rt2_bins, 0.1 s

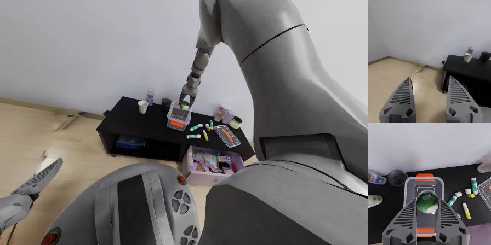R 573 -418 461, 17 -12 -98, -56 -83 1, 70. L 327 259 433, 92 1 -39, 1 -100 0, 119. Base. Head -31 47. Camera 45 -7 873, 56 -50 -66, -43 -86 28

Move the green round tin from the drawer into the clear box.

0 129 129 128 128 128 128 194 128 128 128 128 128 128 3 128 128 128 128 128
